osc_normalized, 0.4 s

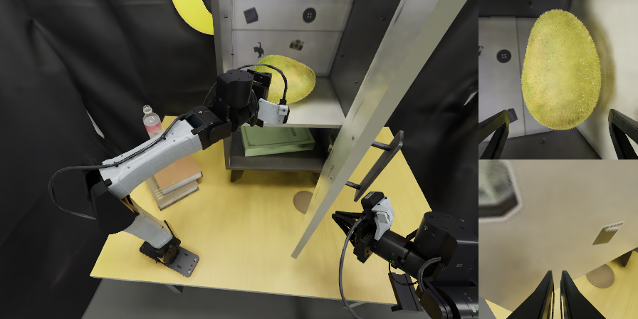R 193 -118 292, 43 82 -37, 88 -48 -4, 10. L 416 159 418, 98 -12 -18, -18 1 -98, 98. Camera -111 1 781, 58 26 -77, 41 -91 0

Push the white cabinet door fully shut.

[0.000, -0.001, 0.003, -0.003, 0.004, 0.003, 0.81, -0.007, -0.001, 0.002, 0.000, -0.005, 0.001, -1.00]
